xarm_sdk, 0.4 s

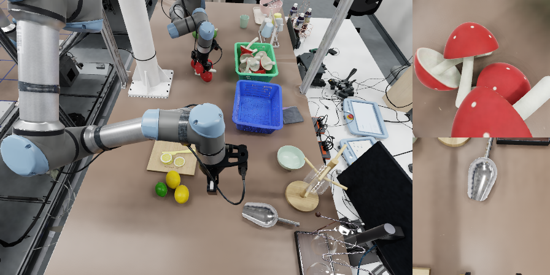R 434 -835 332, 10 -6 -99, -1 -100 5, 52. L 316 29 120, -16 25 -96, 78 -56 -28, 75. Camera 420 -1130 1011, -3 57 -82, 100 6 1
right.set_servo_cartesian([434.4, -834.8, 332.1, 176.8, -5.5, -0.5])
right.set_gripper_position(503)
left.set_servo_cartesian([315.9, 29.2, 119.7, -163.9, -6.0, 52.7])
left.set_gripper_position(722)

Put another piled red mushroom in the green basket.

right.set_servo_cartesian([434.3, -834.7, 332.1, 176.9, -5.5, -0.6])
right.set_gripper_position(500)
left.set_servo_cartesian([337.1, 37.2, 128.8, -164.3, -5.6, 49.6])
left.set_gripper_position(342)
